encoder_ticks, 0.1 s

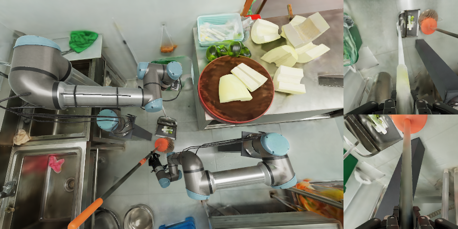R joints 198 4 66 -193 -138 28, -169 278 -317, 59 58 -56, -80 53 -29, 25. L joints 16 -96 121 -89 -83 -161, 238 222 143, 0 46 -89, -100 8 3, 25. Camera -107 -1 984, 24 11 -97, 15 -99 -8
4305,2090,2794,-143,475,2367,25,2227,956,3427,1032,1107,217,25

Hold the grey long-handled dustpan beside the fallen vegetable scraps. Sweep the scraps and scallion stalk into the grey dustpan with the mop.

4326,2078,2815,-133,463,2394,0,2228,950,3420,1043,1108,218,0
